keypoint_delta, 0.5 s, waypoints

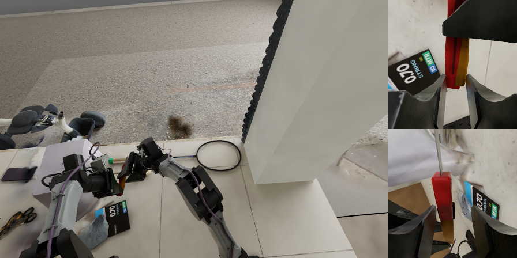R -310 783 373, -90 43 -5, 43 90 1, 46. L -315 764 305, 36 83 43, 90 -43 8, 25. Camera 886, 0 77 64, 100 0 0

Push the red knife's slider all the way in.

R498491506501502509496494511 L500500500478511498524490502
